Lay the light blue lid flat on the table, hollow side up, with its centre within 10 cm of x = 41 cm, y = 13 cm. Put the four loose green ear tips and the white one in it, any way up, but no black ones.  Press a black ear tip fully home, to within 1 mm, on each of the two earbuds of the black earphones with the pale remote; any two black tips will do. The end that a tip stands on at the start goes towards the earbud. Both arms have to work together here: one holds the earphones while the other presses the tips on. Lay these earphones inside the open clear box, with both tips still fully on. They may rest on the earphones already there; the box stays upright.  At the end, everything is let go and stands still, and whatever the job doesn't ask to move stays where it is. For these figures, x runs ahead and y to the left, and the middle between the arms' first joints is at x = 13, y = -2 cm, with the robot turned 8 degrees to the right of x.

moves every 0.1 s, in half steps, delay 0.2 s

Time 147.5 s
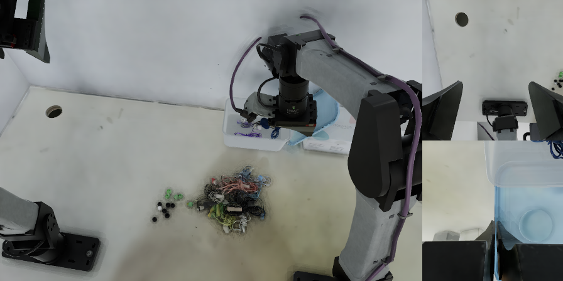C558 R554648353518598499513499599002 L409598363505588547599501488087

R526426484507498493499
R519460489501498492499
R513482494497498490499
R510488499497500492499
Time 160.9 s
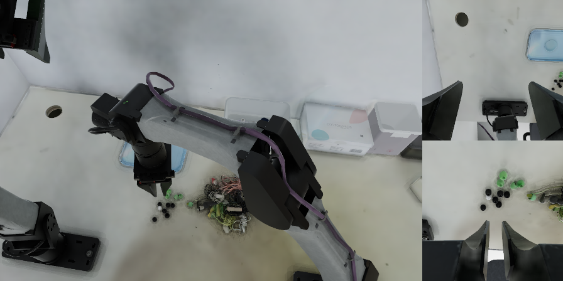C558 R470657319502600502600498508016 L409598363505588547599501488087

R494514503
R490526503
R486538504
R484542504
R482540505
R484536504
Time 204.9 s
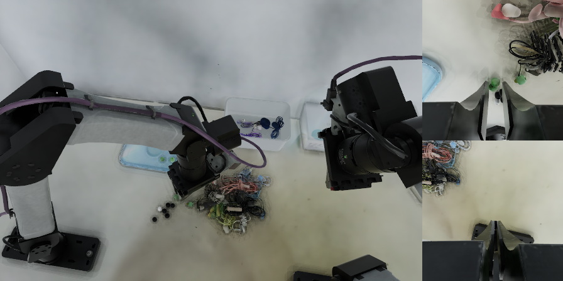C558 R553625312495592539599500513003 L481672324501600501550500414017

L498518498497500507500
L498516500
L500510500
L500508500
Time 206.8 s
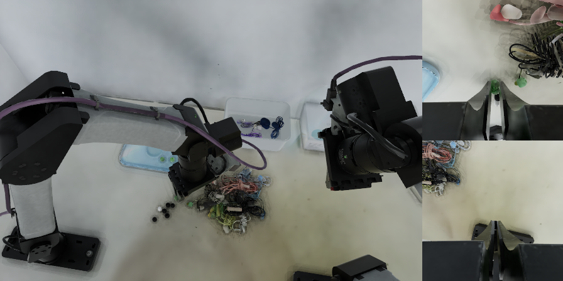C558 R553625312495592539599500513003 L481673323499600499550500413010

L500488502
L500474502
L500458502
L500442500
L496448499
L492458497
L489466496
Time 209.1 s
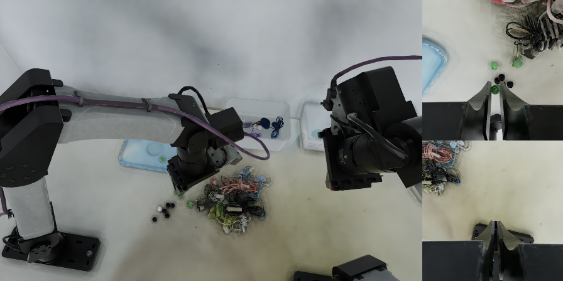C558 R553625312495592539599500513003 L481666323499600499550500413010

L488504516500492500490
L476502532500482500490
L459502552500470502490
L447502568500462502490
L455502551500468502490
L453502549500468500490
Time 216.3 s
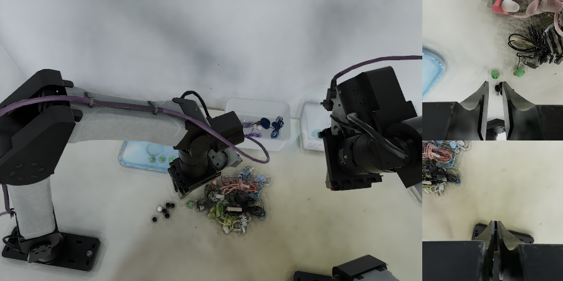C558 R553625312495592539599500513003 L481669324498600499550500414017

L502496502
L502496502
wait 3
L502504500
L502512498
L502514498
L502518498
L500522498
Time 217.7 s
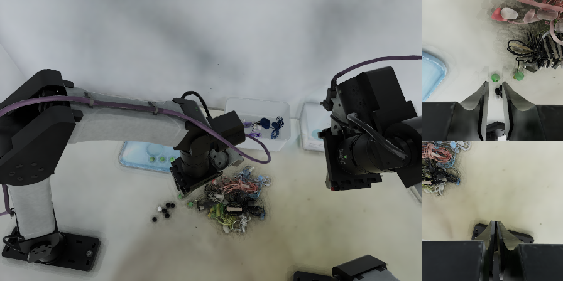C558 R553625312495592539599500513003 L482670325500600501550501413017

L491530493
L491530495
L491528495
L489526494
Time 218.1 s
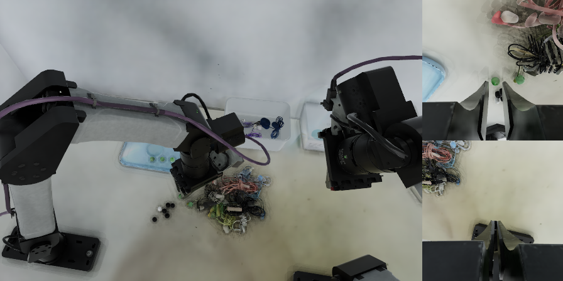C558 R553625312495592539599500513003 L482671325500600501550501413017

L489522494
L489520494
L491520495
L491520495
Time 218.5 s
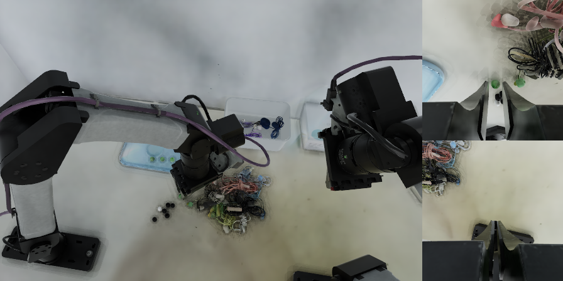C558 R553625312495592539599500513003 L482672325500600501550501413017

L491516495
L493510497
L495508497
L495508497
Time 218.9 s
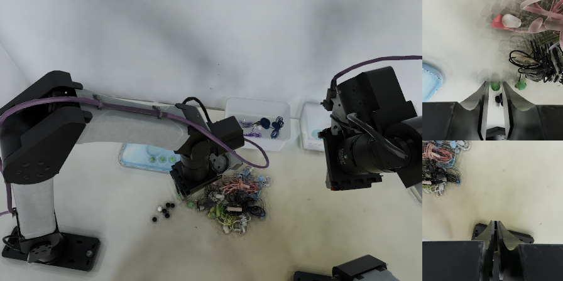C558 R553625312495592539599500513003 L482673324499600500550501413017

L495508497
L495508497
L495508497
L495508497
L495508497
L495508497
L495508497
L493504497
L495502497
L495502497498500502483
L495502497498500502483
L494502499498500502493
L494502499
L494502499
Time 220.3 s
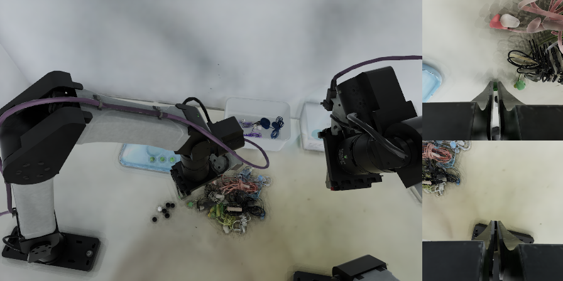C558 R553625312495592539599500513003 L482673324499600500550500413005

L494502499
L494488499
L494474499
L495458497
L495442497
L500444500
L505450503
L505458503
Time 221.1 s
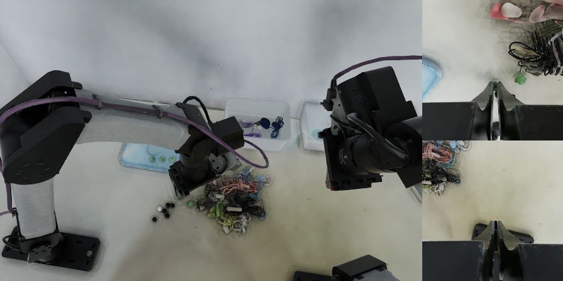C558 R553625312495592539599500513003 L481672323496600499550501413005

L507460503503500493496
L511460504503500492496
L511460506503500492496
L511464506503500492496
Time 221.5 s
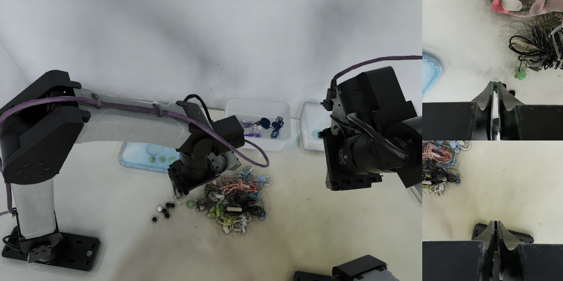C558 R553625312495592539599500513003 L480671323495600498550501413005

L508476503503500493496
L502492498
hold
L498504500
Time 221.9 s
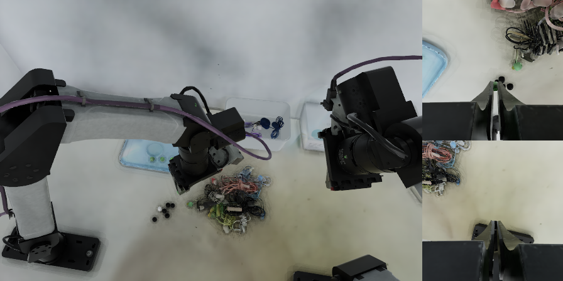C558 R553625312495592539599500513003 L482666324499600500550500413005

L498504500
L498504500
L500504498
L500504498
L500504498
L498504500
L498504500
L498504500
L486504514498492500496
L470504529498484500496
L450502548498474500496
L440500559500468500496
L450496556502470498496
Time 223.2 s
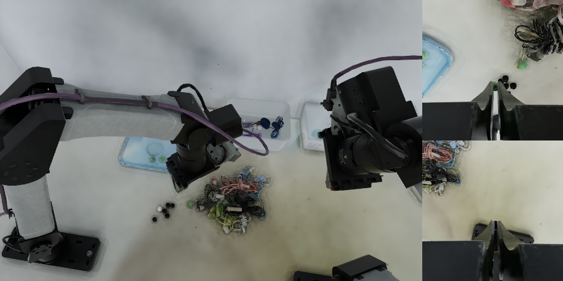C558 R553625312495592539599500513003 L478667327497600499555501417005

L452494556501470496496
L448496556501470496496
L449496554502470498496
L448496556504470497496
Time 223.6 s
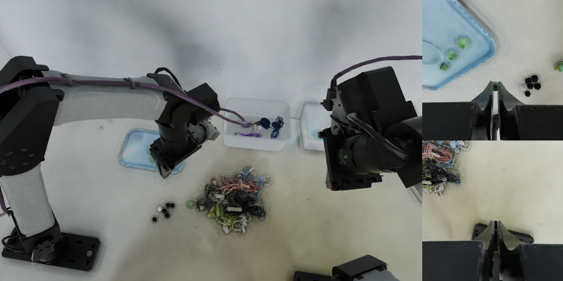C558 R553625312495592539599500513003 L468666337497600498569501428005

L452496556504472497496
L453496553504472497496
L467496539504480497496
L478498531504484497496
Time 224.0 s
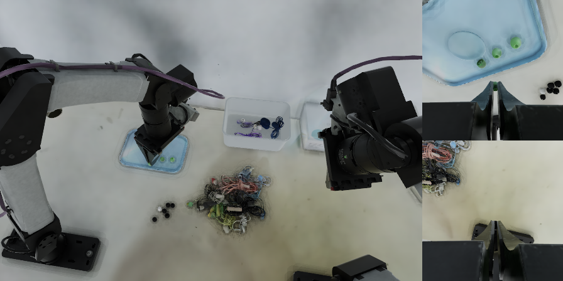C558 R553625312495592539599500513003 L459666346497600497580501441005

L482500531504486497496
L488500526504488497496
L490506526504490497496
L495512521504492497496
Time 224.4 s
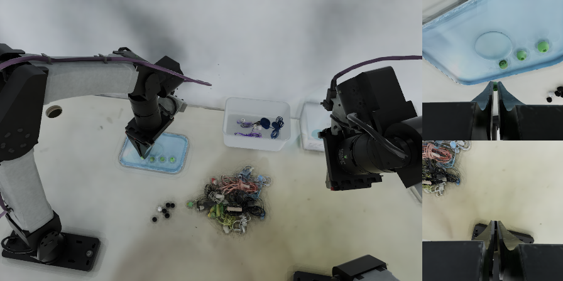C558 R553625312495592539599500513003 L455666349497600497585501447005

L499518518504494497496
L501524518504496497496
L502530514
L499534510
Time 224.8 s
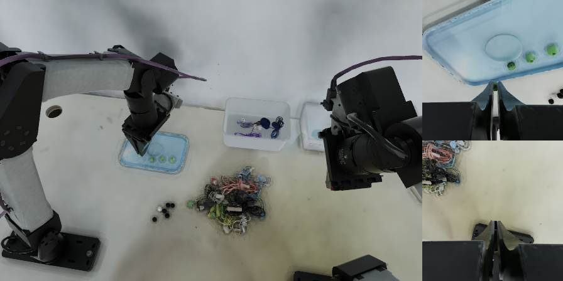C558 R553625312495592539599500513003 L454666351498600498586501448005

L497538507
L497536507
L499534506
L499530508
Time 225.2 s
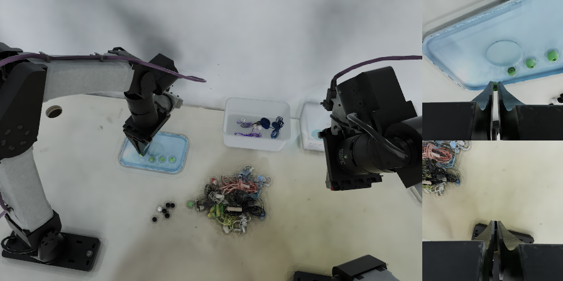C558 R553625312495592539599500513003 L454668351499600499586500449005

L499528506
L497526505498498500514
L497524505498498500512
L497522505498498500510
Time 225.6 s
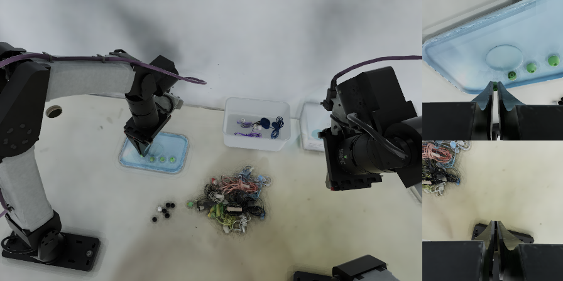C558 R553625312495592539599500513003 L455669351499600500586500449006

L496522503
L496520503
L500512502
L502504502
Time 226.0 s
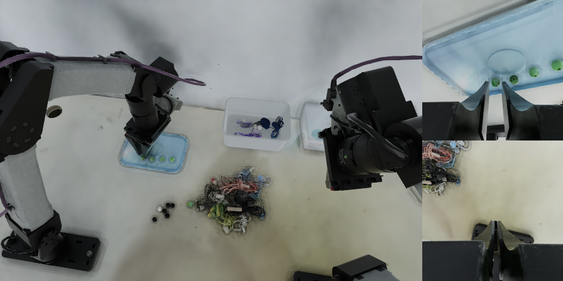C558 R553625312495592539599500513003 L454672351499600499586501449016

hold
hold
hold
hold
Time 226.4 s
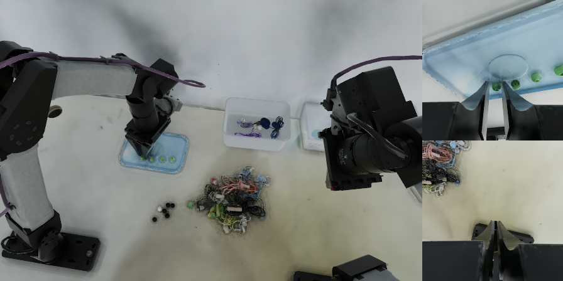C558 R553625312495592539599500513003 L454672352499600499586500450016

L500476498
L500454498
L501446496
L503438493
L508440487505512493500
L513442478508524489500
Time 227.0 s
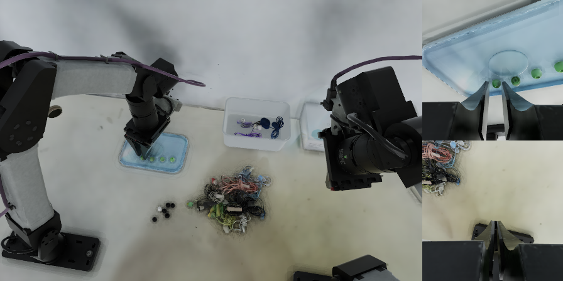C558 R553625312495592539599500513003 L454671351498600498586501450016

L519450465510536482500
L521464448507544481500
L528476443507550477500
L535480452510550474500
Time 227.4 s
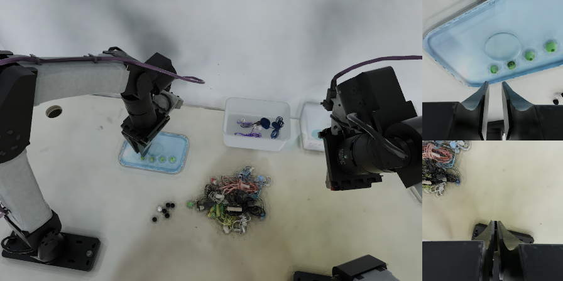C558 R553625312495592539599500513003 L454666349501600501581500441016

L540478458512552470500
L543476461513552468500
L543476461513552468500
L545478459513552468500
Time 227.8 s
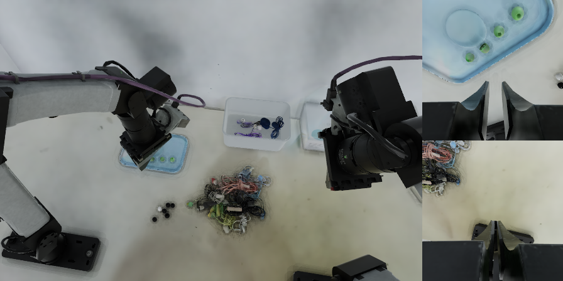C558 R553625312495592539599500513003 L456665340509600501564495424016

L544478457513552468500
L546478457513552466500
L546478457513552466500
L546478457511552466500
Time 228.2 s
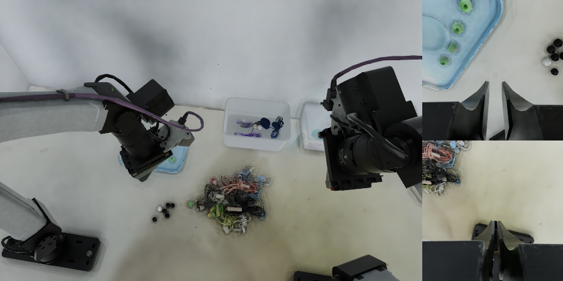C558 R553625312495592539599500513003 L459664331521598501540493409016

L548478457511552466500
L546476455511552466500
L548476453511552466500
L548476453511552466500
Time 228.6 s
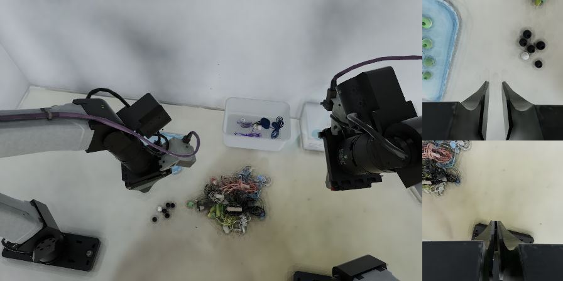C558 R553625312495592539599500513003 L462664323531595498516493402016

L545480459509548468500
L539484466509544468500
L535488477506532473500
L534490483505522477500
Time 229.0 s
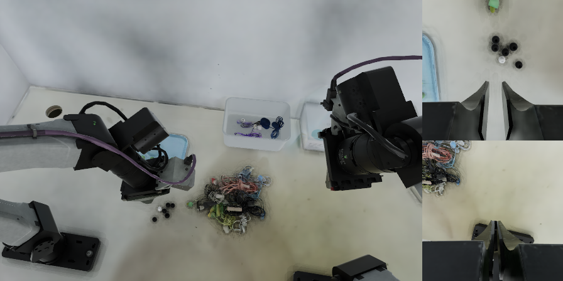C558 R553625312495592539599500513003 L465664317539592494493496400016

L533494489503514481500
L531496493504510483500
L527500494502508486500
L525502494502506486500
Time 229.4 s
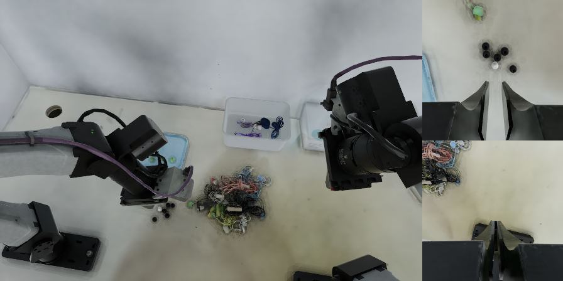C558 R553625312495592539599500513003 L466665315541591492486498401016

L525504494500506486500
L523506495500506488500
L526500496500506488500
L526494496500506488500
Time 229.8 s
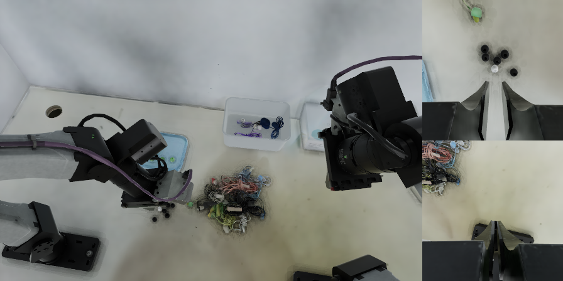C558 R553625312495592539599500513003 L466668315543590493486499401016

L523490495500506488500
L521490495499506490500
L521490493499506490500
L517490493499504492500
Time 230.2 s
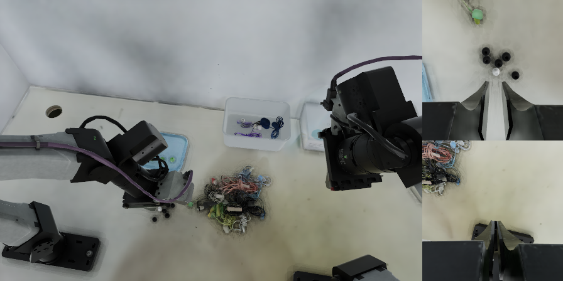C558 R553625312495592539599500513003 L467668315544590493485499401016

L514492496499504494500
L510494499
L506494501
L505496503
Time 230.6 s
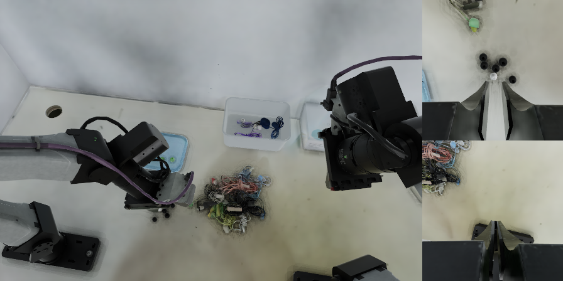C558 R553625312495592539599500513003 L469668314546588491483499401016

L503496504
L503496504
L503496504
L503496504
L503496504
L503496504
L503496504
L502496502
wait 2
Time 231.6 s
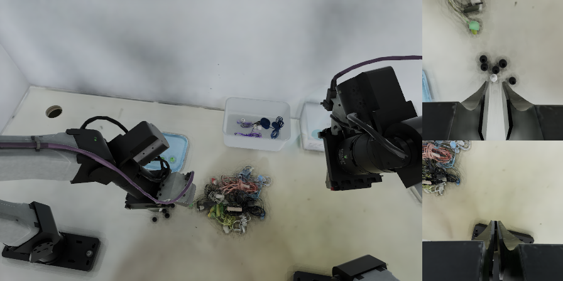C558 R553625312495592539599500513003 L469668314547588491482499402016

hold
L500508502
L502514502
L502518502
L500520502
L498520500
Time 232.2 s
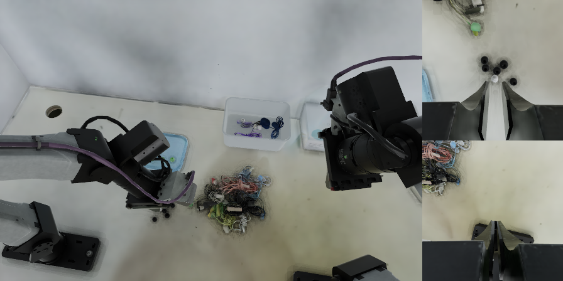C558 R553625312495592539599500513003 L470668315547588491482499402016

L496522499
L493524495
L489526494
L487528492
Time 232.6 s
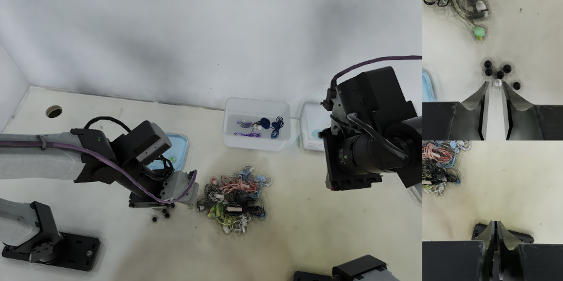C558 R553625312495592539599500513003 L472668316548587492482501402016

L485530492
L484532490
L484532490
L482528490
